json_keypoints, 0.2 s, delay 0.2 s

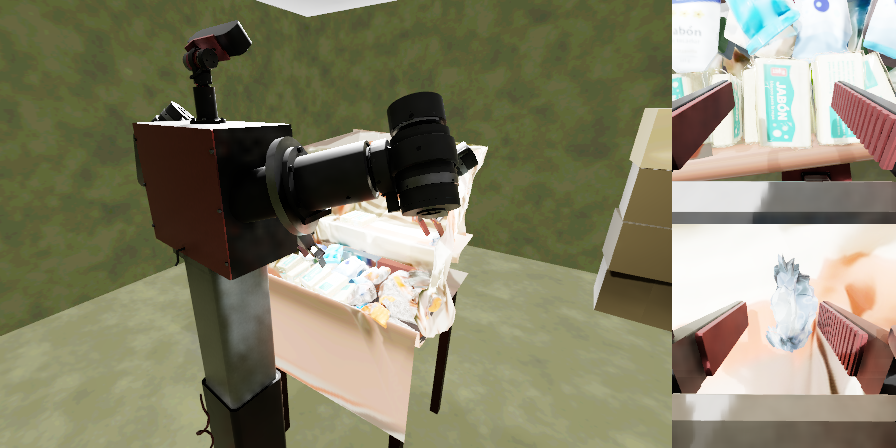R 691 -185 47, 39 -33 -86, -27 -93 24, 62. L 330 98 -15, 55 6 -83, -6 -99 -11, 81. Camera -430 -635 506, 72 60 -34, 64 -77 0
{"right": {"points": [644.8, -145.2, 150.7, 702.1, -146.5, 37.6, 680.0, -222.9, 56.8]}, "left": {"points": [264.3, 90.6, 84.7, 327.4, 48.0, -20.9, 333.2, 148.4, -9.4]}}

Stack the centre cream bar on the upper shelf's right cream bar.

{"right": {"points": [589.7, -132.7, 208.7, 642.6, -115.1, 91.3, 629.1, -211.4, 113.0]}, "left": {"points": [292.8, 104.1, 45.1, 359.7, 56.0, -55.6, 364.6, 156.4, -50.0]}}
